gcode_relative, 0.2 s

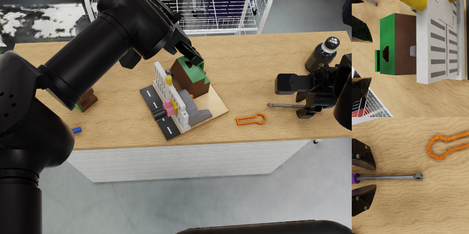R 511 -342 121, 25 -8 -97, 96 -13 26, 29. L 642 -29 224, 22 -53 -82, 92 40 -1, 57. Camera 136 55 827, 45 -2 -89, -5 -100 0

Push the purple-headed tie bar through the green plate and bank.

T1 G91 G1 X0.6 Y-0.5 Z-1.4 A0.0 B0.0 C0.0 S24.2
T2 G91 G1 X-1.3 Y2.6 Z4.9 A0.0 B0.0 C0.0 S57.7
